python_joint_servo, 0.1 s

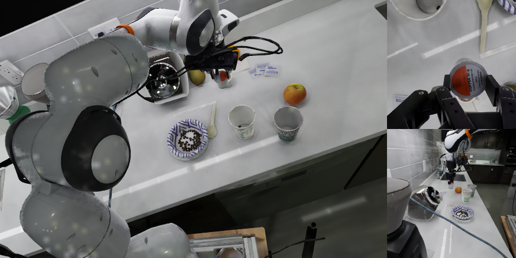R joints 19 15 -43 -110 11 121 -17, 558 -222 181, -1 0 -100, 19 98 -1, 48. Camera -46 -298 925, 48 20 -85, -5 -97 -26
arm.servo_j([0.330, 0.267, -0.757, -1.922, 0.195, 2.108, -0.300])
arm.gripper.move(0.048)

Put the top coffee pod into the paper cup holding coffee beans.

arm.servo_j([0.388, 0.063, -0.816, -2.077, 0.044, 2.125, -0.112])
arm.gripper.move(0.037)
